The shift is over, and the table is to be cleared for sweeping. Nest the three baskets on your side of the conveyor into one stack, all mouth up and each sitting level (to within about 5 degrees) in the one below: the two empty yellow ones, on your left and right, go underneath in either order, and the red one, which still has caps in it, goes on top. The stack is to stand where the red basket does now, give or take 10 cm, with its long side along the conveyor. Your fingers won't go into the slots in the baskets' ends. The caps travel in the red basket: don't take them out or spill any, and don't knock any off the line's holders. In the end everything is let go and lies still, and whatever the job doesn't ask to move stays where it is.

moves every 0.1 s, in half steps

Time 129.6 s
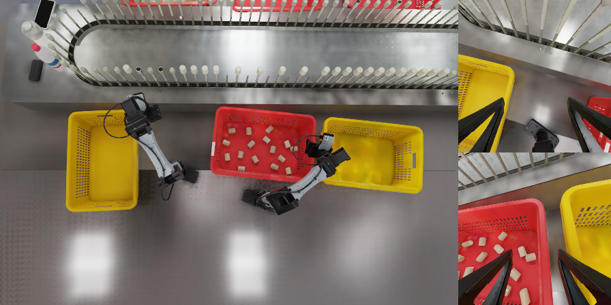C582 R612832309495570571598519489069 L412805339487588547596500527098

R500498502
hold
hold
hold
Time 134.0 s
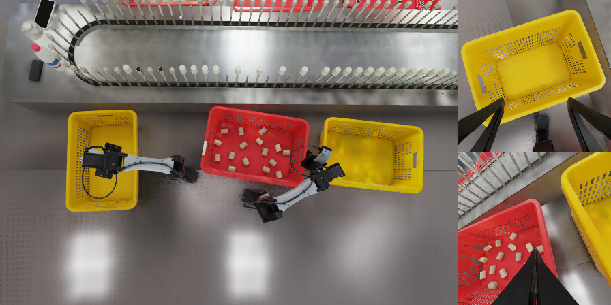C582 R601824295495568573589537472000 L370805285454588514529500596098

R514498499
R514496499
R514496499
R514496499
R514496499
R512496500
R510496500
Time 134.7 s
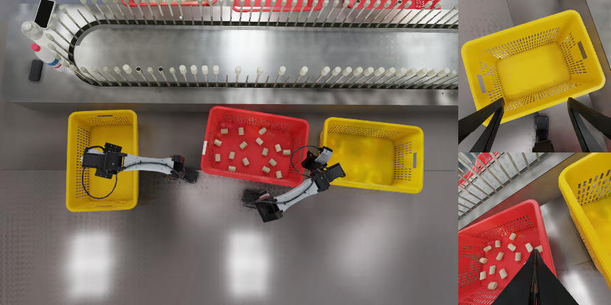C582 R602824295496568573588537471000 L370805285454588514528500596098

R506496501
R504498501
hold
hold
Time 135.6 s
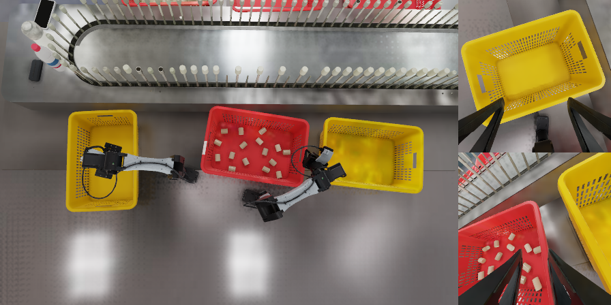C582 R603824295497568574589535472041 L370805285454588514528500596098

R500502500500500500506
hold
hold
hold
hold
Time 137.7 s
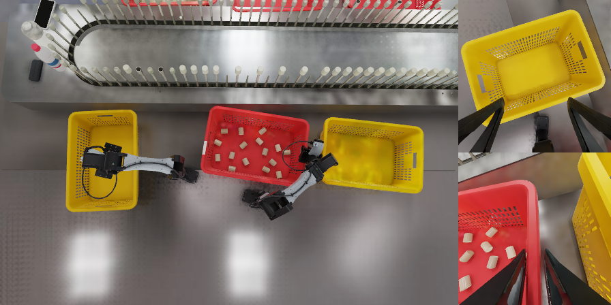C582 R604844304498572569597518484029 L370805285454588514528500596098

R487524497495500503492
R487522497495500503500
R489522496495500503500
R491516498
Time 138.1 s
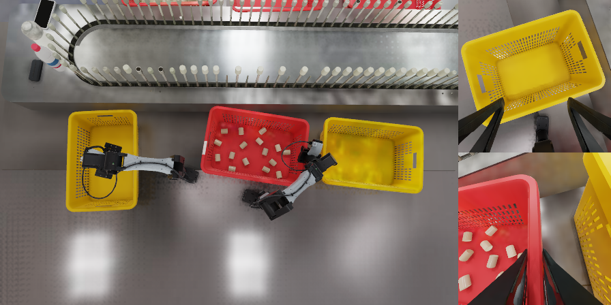C582 R603846304497573569597518484022 L370805285454588514528500596098

R496510499
R498506498498500500479
R500502500498500500479
R500502498498502500493
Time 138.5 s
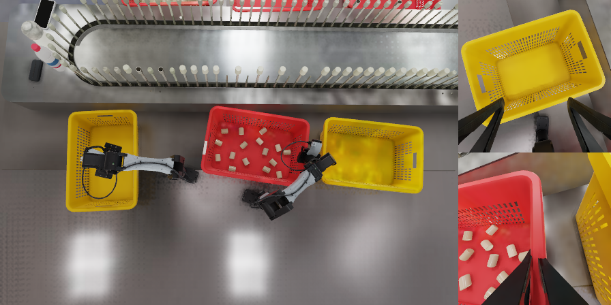C582 R603847304497573568597519484009 L370805285454588514528500596098

R502502498498502500492
R502502498498502500492
R500498498498502502492
R497494496501502504492
R491484496502504510492
R487474495505506515492
R484456491508508519492
R477438488511510524492
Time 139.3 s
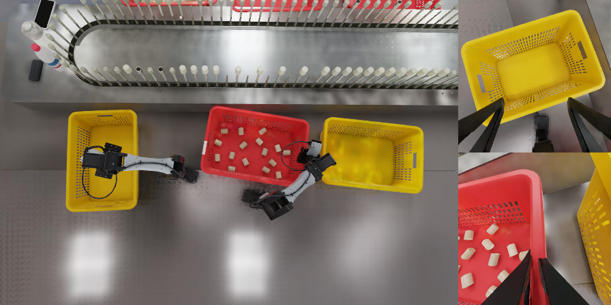C582 R602847302496575566596520483009 L370805285454588514528500596098

R486416480513514522492
R494396479518516517492
R500376478523520512492
R502360481526520507492
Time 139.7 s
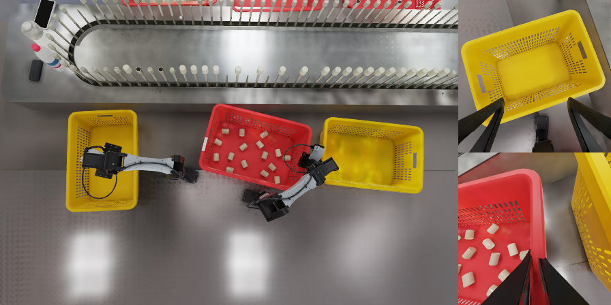C582 R602841295498578562594523474009 L370805285454588514528500596098

R498356480528520508492
R496360478528520508492
R495366476528520508492
R493366475530520506492
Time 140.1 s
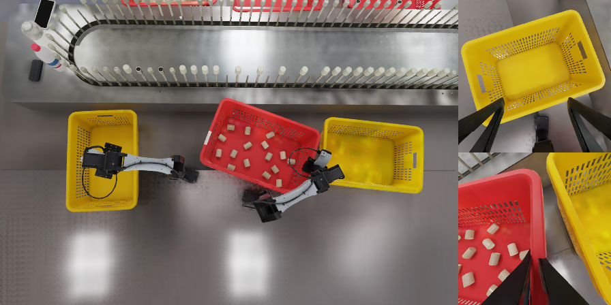C582 R605829288504579562591522465009 L370805285454588514528500596098

R494370473529522502492
R496372470527522501492
R497376468524522497492
R497380466524522495492
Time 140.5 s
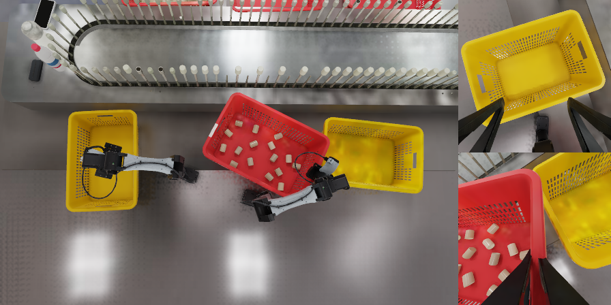C582 R608815278515579560586519452009 L370805285454588514528500596098

R497390468522522496492
R496396470522522496492
R495406476522520496492
R494418481522518498492
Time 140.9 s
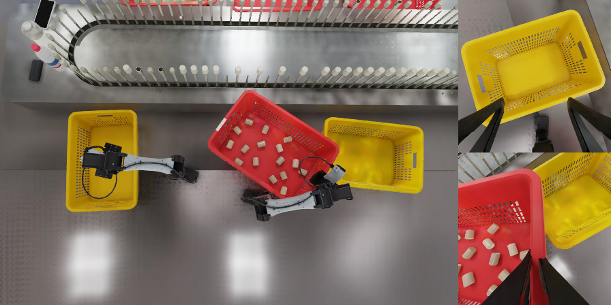C582 R611805269527579555580514441009 L370805285454588514528500596098

R493430487522516500492
R494436491523516501492
R497442495524514499492
R498448498522512500492
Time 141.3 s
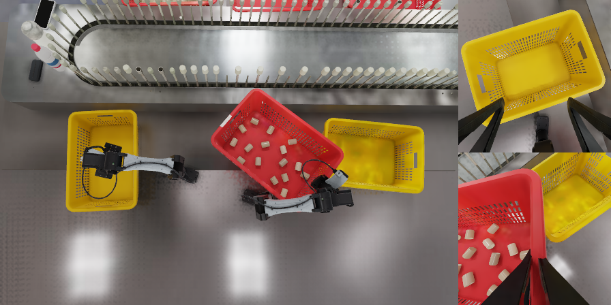C582 R612802264531579553576513436009 L370805285454588514528500596098

R496450503522512500492
R495452505522510500492
R495454505523510501492
R495454503523512501492
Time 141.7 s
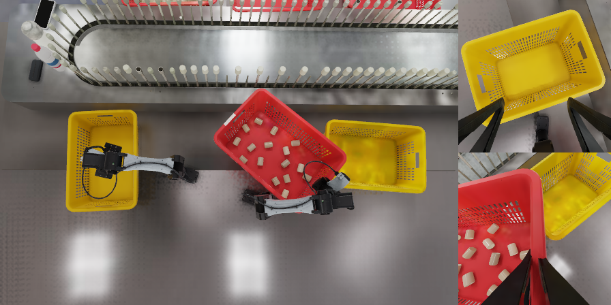C582 R613800262535579551573511433009 L370805285454588514528500596098

R495456505523510501492
R492458510522508500492
R491460516525506501492
R489460518525504501492
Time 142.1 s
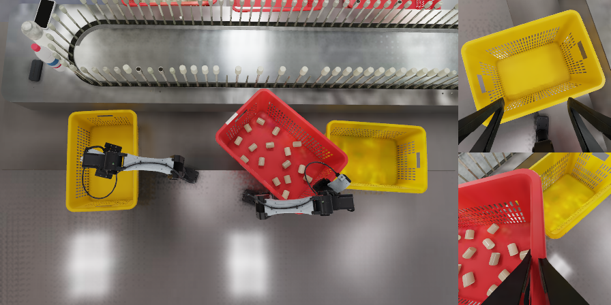C582 R614800260536579549571511431009 L370805285454588514528500596098

R489460518525504501492
R490460520525504501492
R488464523525502501492
R487474525523500503492
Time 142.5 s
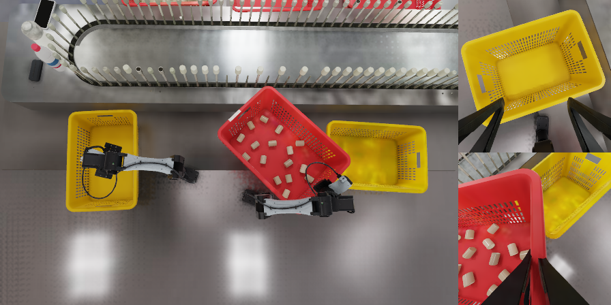C582 R614797259539578549569511428009 L370805285454588514528500596098

R487480525519496502492
R486484523516494501492
R489486518512494500492
R491490514508494500492
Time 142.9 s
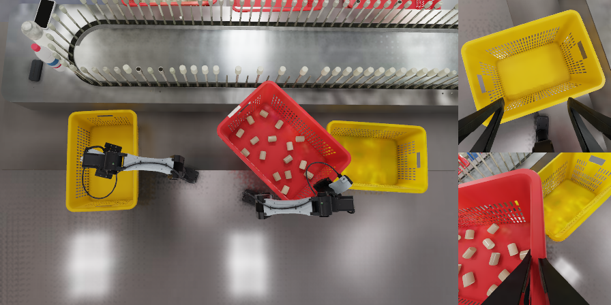C582 R614795261538575555569517429009 L370805285454588514528500596098

R493494507
R496496503
hold
hold
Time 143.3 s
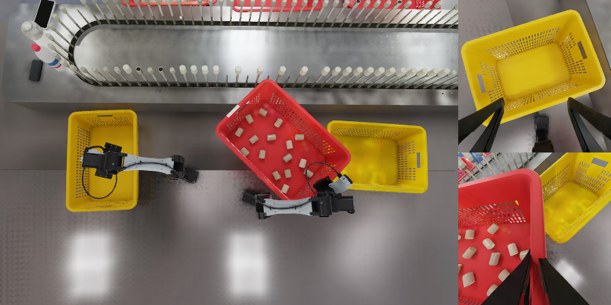C582 R613795262537573557570519431009 L370805285454588514528500596098

hold
hold
hold
hold
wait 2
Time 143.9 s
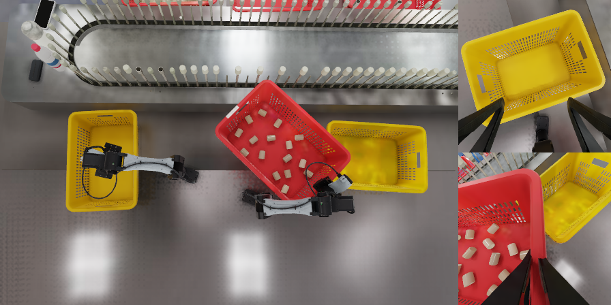C582 R613794262537573557570518431009 L370805285454588514528500596098

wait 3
R503500495500504500492
R506498491500508502492
R512494479501516504492
R518490470501524506492
R527488454502536508492
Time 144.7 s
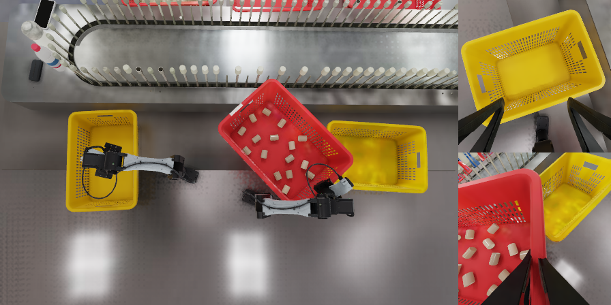C582 R614792259542572555566518427009 L370805285454588514528500596098

R535488444502544508492
R537492433502552510492
R537498429500554512492
R531498424500558510492
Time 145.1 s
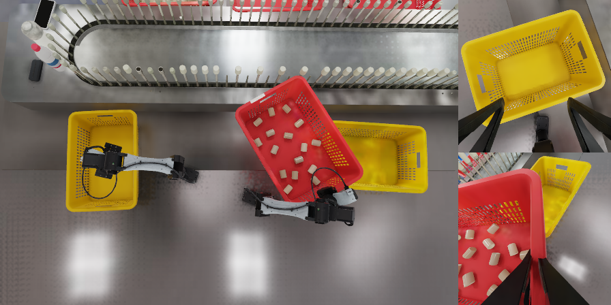C582 R617788249553573544546519413009 L370805285454588514528500596098

R529498421502558510492
R521498414502560508492
R516496411501558504492
R508496411501558504492
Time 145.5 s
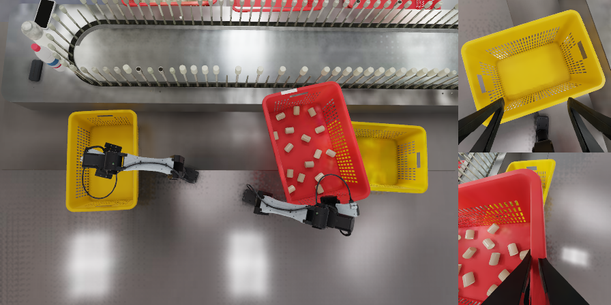C582 R619788238560575530522521405009 L370805285454588514528500596098

R502492410500558500492
R496486409498558498492
R492484410497556496492
R489482408497556495492
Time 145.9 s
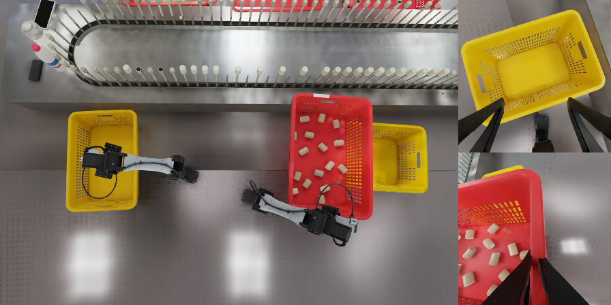C582 R617788223564576510490521403009 L370805285454588514528500596098

R487484407497556495492
R487484405497556495492
R486482403495556495492
R484482403495556495492
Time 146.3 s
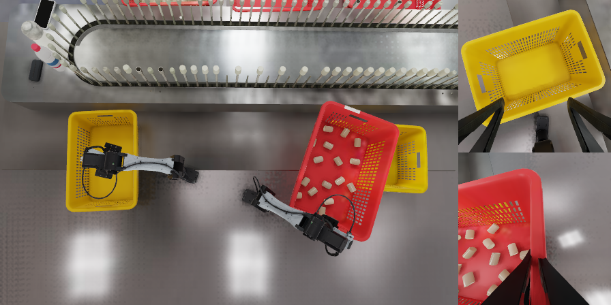C582 R613787209564577491463521410009 L370805285454588514528500596098

R486484401495556495492
R487488398495556495492
R489490396495556497492
R487492395495556497492
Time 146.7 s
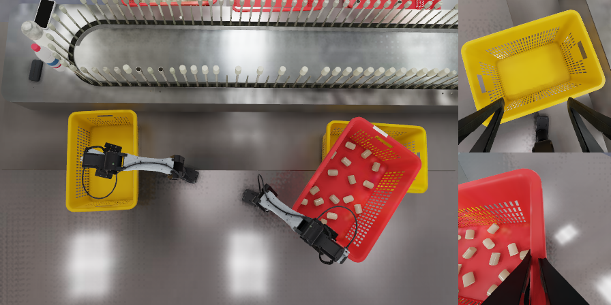C582 R610786197560576476442521421009 L370805285454588514528500596098

R484492393495554497492
R482494391493554497492
R482494391493554497492
R482498393491552498492
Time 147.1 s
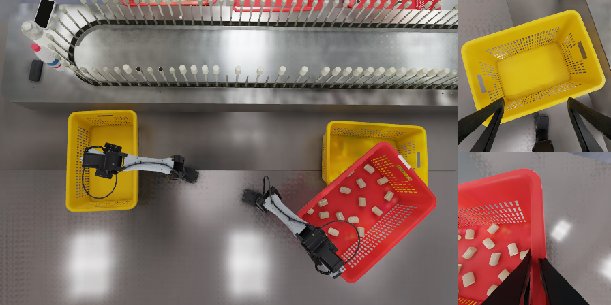C582 R606787183551577463424520438009 L370805285454588514528500596098

R480500392491550498492
R481512396491546498492
R481526400491542498492
R483538406494538499492
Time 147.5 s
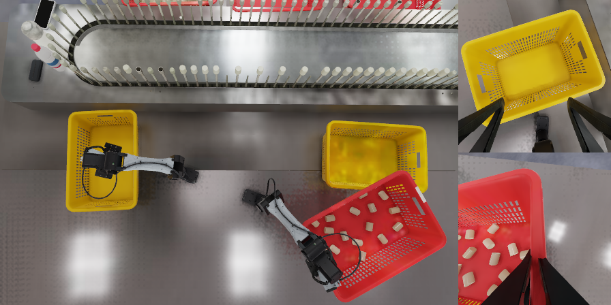C582 R603788168543575450413520456009 L370805285454588514528500596098

R485560419496528503492
R489572427496520503492
R493576434496516503492
R490574443495512503492
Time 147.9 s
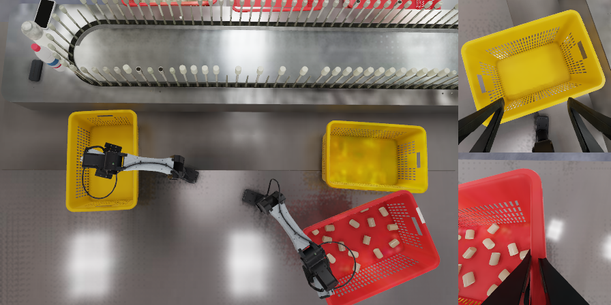C582 R602802157536577448408520466009 L370805285454588514528500596098

R491568447492508500492
R492566451492504500492
R491564457492500500492
R496564462492496500492
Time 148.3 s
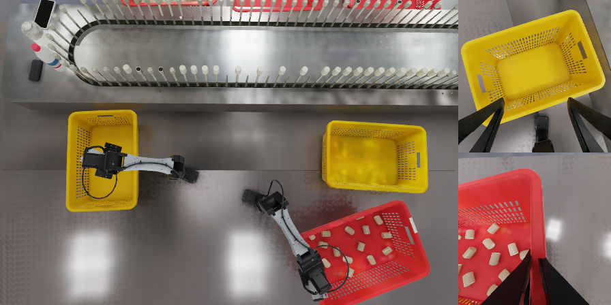C582 R600814150534577446407520470009 L370805285454588514528500596098

R501564463492496500492
R501570463494496499492
R500574461494496499492
R498582462496496501492
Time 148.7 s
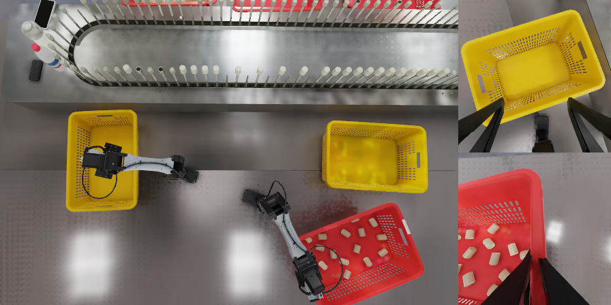C582 R600826144536575445408521467009 L370805285454588514528500596098

R497590464
R497586468498494502492
R499570476498494502492
R498558482498496502492
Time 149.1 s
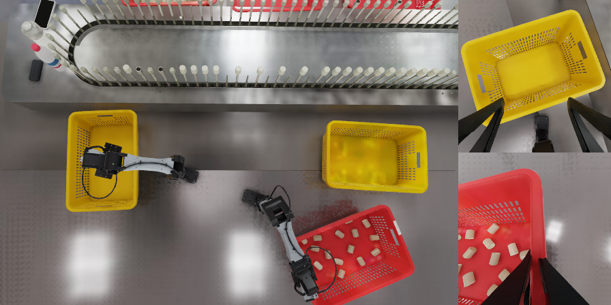C582 R598839140536576447408520466009 L370805285454588514528500596098

R499548484496496503492
R499544484
R498534488
R496532491499500504492
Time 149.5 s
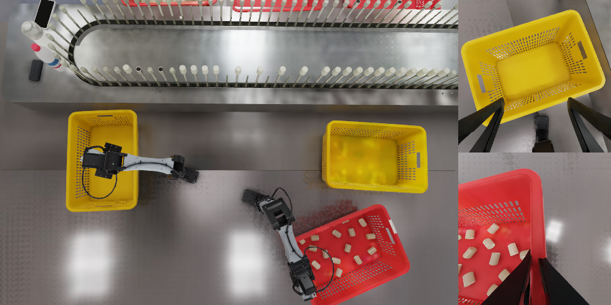C582 R598844139536577447408519465009 L370805285454588514528500596098

R496528491
R496528489497500505492
R494532489497500507492
R492534491497500507492
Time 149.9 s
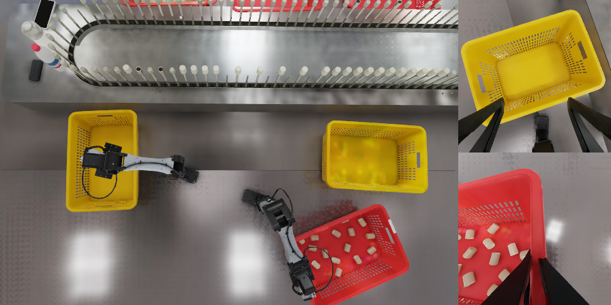C582 R598845138537577448409520464009 L370805285454588514528500596098

R490538492498500509492
R488538492498500511492
R488534492498500511492
R489534494498500511492
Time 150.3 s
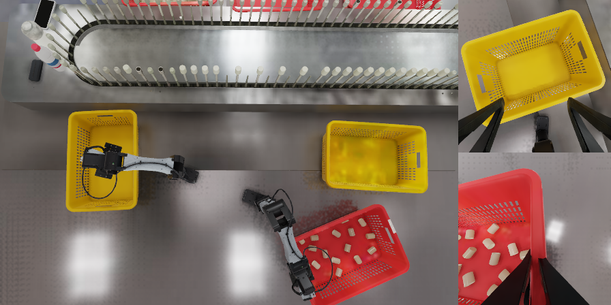C582 R598846138538576448409521464009 L370805285454588514528500596098

R489532494498500511534
R489532494498500511534
R484534493497502515522
R476536491496504519500
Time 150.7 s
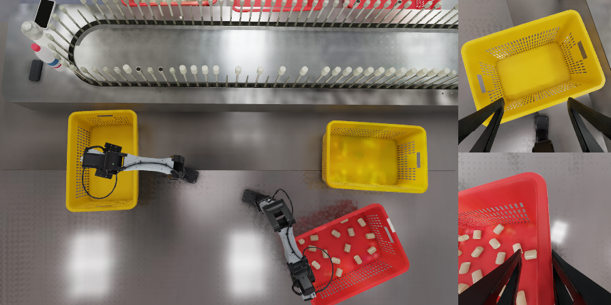C582 R600845138542575449411525463042 L370805285454588514528500596098

R472538493498504521500
R474532493498504521500
R478518490495504517500
R482508491495504513500
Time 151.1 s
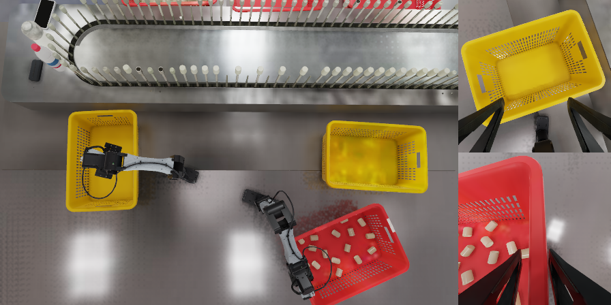C582 R598850138538577449409520463042 L370805285454588514528500596098

R486504493496504509500
R491502496497504505500
R496502499
hold
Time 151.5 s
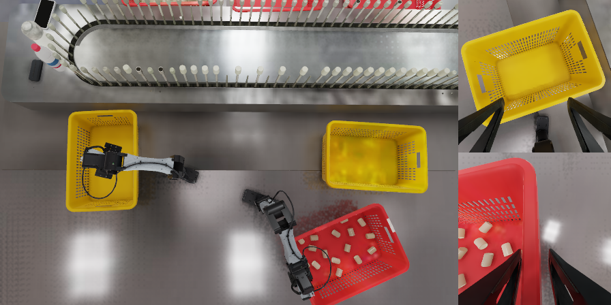C582 R597850137535577447408516464042 L370805285454588514528500596098

hold
hold
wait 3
R500494502502500500526
R498488502502498500526
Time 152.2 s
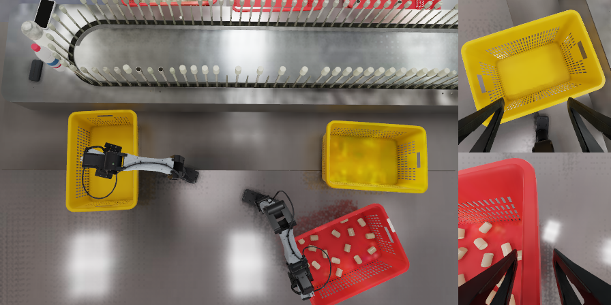C582 R597850137535577447408516464061 L370805285454588514528500596098

R496470501502500500513
R493450497
R494420493
R496388482491498496500
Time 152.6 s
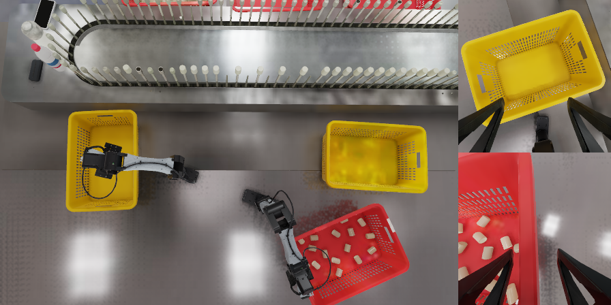C582 R595849140532582453407516466067 L370805285454588514528500596098

R511372494487486497500
R521374514487474498500
R536390537488464502500
R549402551488456502500
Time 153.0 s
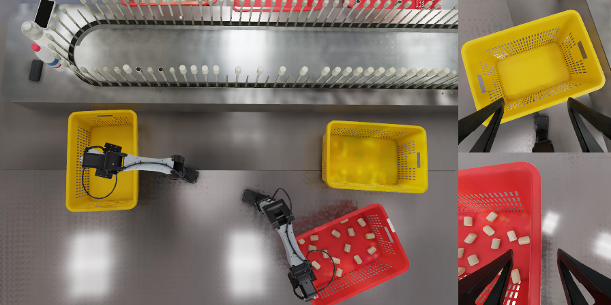C582 R595839144532585458410513458067 L370805285454588514528500596098

R560418563490450502500
R561426567492448502500
R559432570492448500500
R560434571492448500500
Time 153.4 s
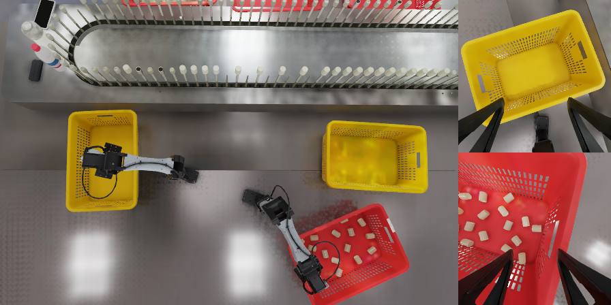C582 R602835157534589470422509438067 L370805285454588514528500596098

R558436574493448497500
R558438574493448495500
R556442574493448495500
R554444577495448495500
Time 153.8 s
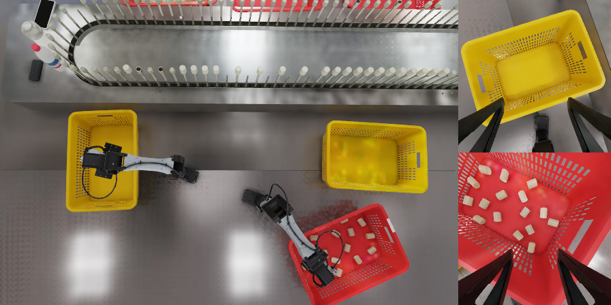C582 R609834170536592482439509421067 L370805285454588514528500596098

R553444579494448493500
R551446579494450493500
R547446582494450491500
R548448584496450491500
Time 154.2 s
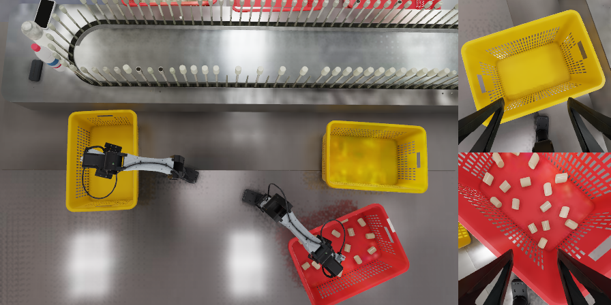C582 R615833183535594494460509409067 L370805285454588514528500596098

R546448585496450491500
R544450585498450488500
R542452585498452488500
R540452588500452488500
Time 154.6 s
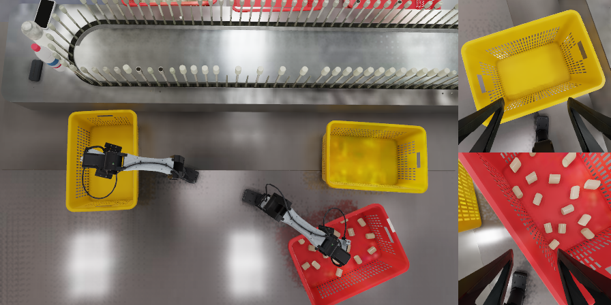C582 R620832197532595504483510402067 L370805285454588514528500596098

R539452590500452488500
R539454590501452485500
R535458591501452485500
R533460593503454487500
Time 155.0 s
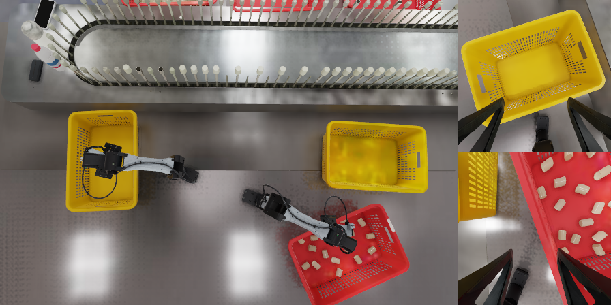C582 R624831211530594512508510401067 L370805285454588514528500596098

R531460594503454487500
R531462594503454487500
R529466594505454487500
R528468594505454487500
